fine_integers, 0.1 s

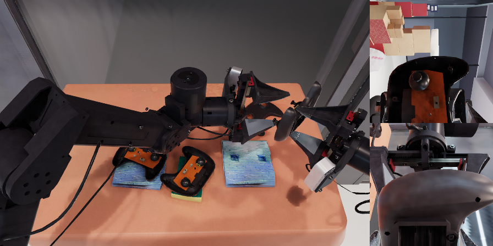R 307 -222 210, 61 79 0, 1 -1 100, 65. L 334 -181 213, 4 -100 -2, 0 -2 100, 81. Camera -38 -1 649, 62 0 -79, 0 -100 0
30694,-22187,21030,6379,18494,18519,6512,33401,-18064,21286,15905,318,317,8125

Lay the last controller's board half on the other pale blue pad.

30674,-22189,21036,6358,18479,18520,2396,33486,-18490,21022,15936,381,289,8132
